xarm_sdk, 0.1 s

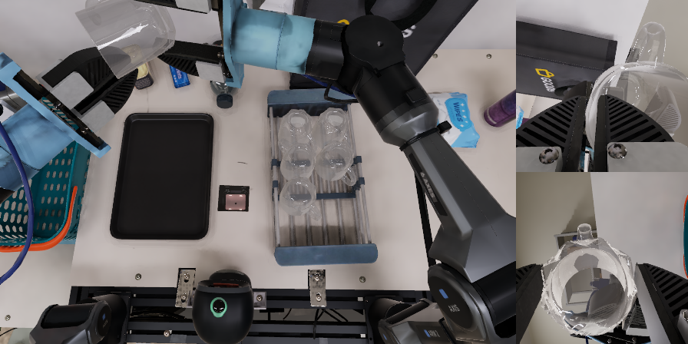R 372 100 541, 22 98 -2, -10 0 -99, 68. L 335 145 511, 77 -64 -5, 14 9 99, 7. Camera 108 -28 832, 28 1 -96, 1 -100 -1
right.set_servo_cartesian([372.0, 100.3, 541.3, -91.4, 5.8, -12.6])
right.set_gripper_position(623)
left.set_servo_cartesian([335.0, 144.6, 511.4, 92.6, 9.2, 50.6])
left.set_gripper_position(61)

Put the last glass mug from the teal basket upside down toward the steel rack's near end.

right.set_servo_cartesian([370.7, 102.7, 543.1, -91.7, 4.8, -13.1])
right.set_gripper_position(250)
left.set_servo_cartesian([335.2, 145.1, 510.9, 93.0, 9.4, 50.7])
left.set_gripper_position(289)
